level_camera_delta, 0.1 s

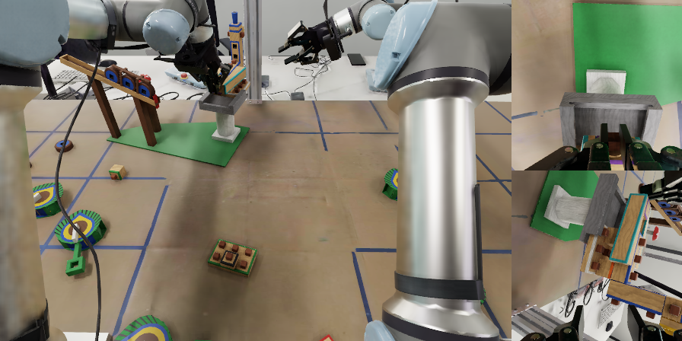R 90 337 925, -87 49 11, -50 -85 -16, 43. L -124 381 784, 9 95 30, -96 0 28, 13. Camera 587, 0 67 75, 100 1 0

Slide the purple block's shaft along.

R500500500500500500501 L497497496500500500487
